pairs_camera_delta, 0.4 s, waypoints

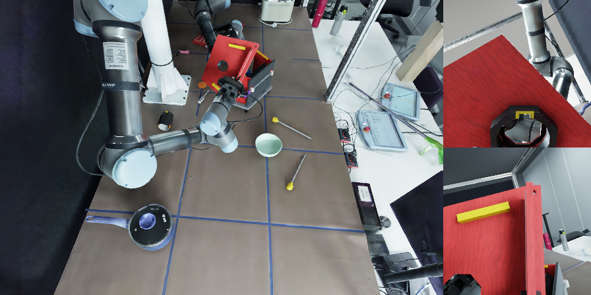R 69 -304 1036, 36 -74 57, 88 47 4, 9. L 19 -415 1103, -18 78 -60, -89 13 44, 88. Camera 1024, 1 -57 -82

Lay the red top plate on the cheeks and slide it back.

R: position x=+0 y=-1 z=+1 rotation rx=+0.3 ry=+0.0 rz=+0.0 grip=-9 | L: position x=-9 y=+37 z=-27 rotation rx=-1.7 ry=+0.3 rz=+0.1 grip=-1
